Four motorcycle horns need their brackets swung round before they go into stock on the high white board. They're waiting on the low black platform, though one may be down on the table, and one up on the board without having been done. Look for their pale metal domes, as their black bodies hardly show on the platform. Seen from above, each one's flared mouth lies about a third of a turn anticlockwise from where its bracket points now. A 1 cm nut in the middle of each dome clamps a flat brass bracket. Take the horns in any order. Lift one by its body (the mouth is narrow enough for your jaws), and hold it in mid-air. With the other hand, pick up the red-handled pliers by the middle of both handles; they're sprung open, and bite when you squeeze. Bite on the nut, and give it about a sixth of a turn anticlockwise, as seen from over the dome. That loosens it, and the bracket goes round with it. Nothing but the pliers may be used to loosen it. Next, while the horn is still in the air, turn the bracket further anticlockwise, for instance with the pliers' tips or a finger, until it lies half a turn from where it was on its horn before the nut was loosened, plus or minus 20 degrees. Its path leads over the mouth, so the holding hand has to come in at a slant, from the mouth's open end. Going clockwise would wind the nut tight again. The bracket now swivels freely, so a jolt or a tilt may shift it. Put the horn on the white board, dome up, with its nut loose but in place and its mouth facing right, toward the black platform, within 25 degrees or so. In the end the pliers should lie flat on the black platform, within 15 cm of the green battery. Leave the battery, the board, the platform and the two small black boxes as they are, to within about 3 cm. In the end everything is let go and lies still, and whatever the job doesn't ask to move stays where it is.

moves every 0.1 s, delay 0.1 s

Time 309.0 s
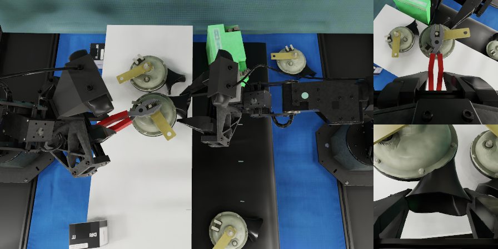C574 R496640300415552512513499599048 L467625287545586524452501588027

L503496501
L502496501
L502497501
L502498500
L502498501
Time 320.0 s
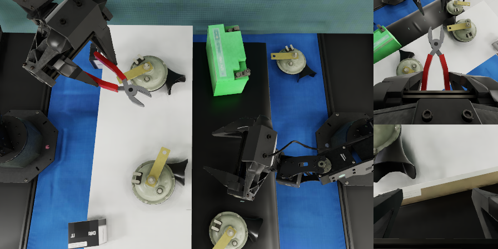C574 R511649283420553530533496594067 L464621307543585471554501584047

R484486536499512502500
R482488534500511501500
R481489534499511501500
R481488533499511501500
R481488534500510501500
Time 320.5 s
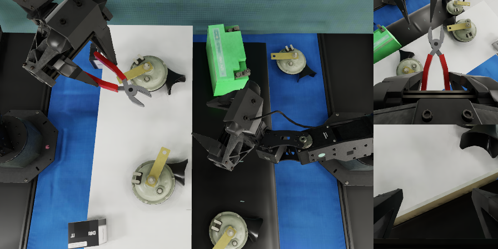C574 R505645299427553543550497587067 L464621307543585471554501584047

R481488534500511502500
R487490522499507502500
R488490519499506502500
R487490519499506502500
R487490520500506501500
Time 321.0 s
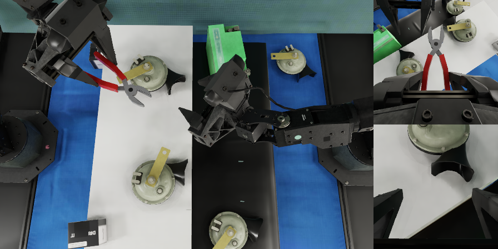C574 R500644310433553552560498580067 L464621307543585471554501584047

R491492515500504501500
R492492512500503501500
R491491510500503502500
R491491510500503502500
R493491509500503502500
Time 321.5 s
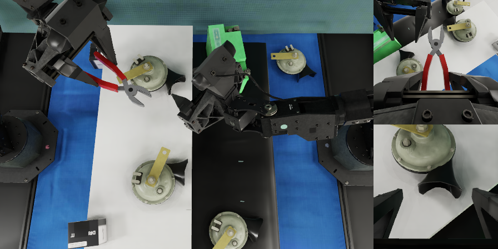C574 R498643315436553556565498576067 L464621307543585471554501584047

R493492509500503501500
R493491508
R493492508500502501500
R494491507500502502500
R495492504
